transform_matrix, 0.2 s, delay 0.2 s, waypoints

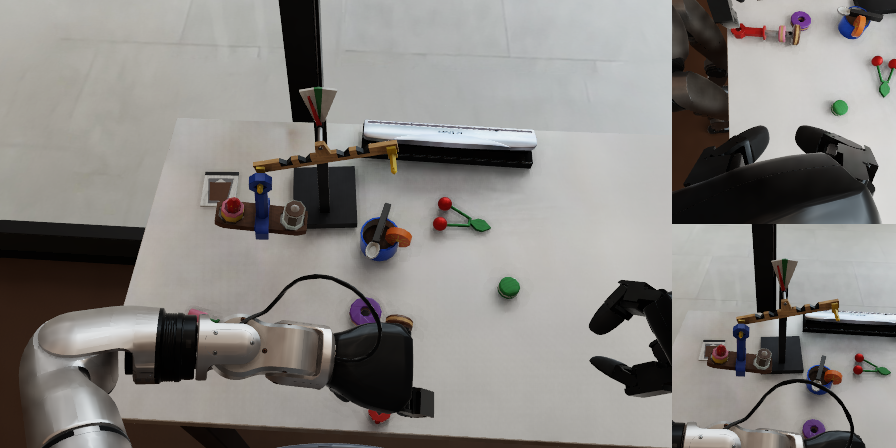R 197 -272 125, 16 55 -82, 98 -15 9, 24, tips -13 62 125, -13 94 122, -48 37 56. L 158 -40 47, -15 4 -99, -25 -97 0, 46, tips 25 59 123, 29 115 129, 51 42 48. Camera 0 -6 709, 50 1 -86, 1 -100 -1
right matrix: 0.077 0.985 0.156 0.197 0.820 -0.151 0.551 -0.272 0.567 0.085 -0.820 0.125; gripper: 0.024; thumb: -0.013 0.062 0.125; index: -0.013 0.094 0.122; middle: -0.048 0.037 0.056
left matrix: 0.957 -0.253 -0.146 0.158 -0.250 -0.968 0.036 -0.040 -0.150 0.002 -0.989 0.047; gripper: 0.046; thumb: 0.025 0.059 0.123; index: 0.029 0.115 0.129; middle: 0.051 0.042 0.048

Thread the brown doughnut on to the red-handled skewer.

right matrix: 0.083 0.983 0.163 0.195 0.828 -0.159 0.538 -0.274 0.555 0.090 -0.827 0.125; gripper: 0.030; index: -0.013 0.093 0.122
left matrix: 0.957 -0.242 -0.158 0.159 -0.240 -0.970 0.031 -0.048 -0.161 0.009 -0.987 0.032; gripper: 0.043; thumb: 0.025 0.060 0.123
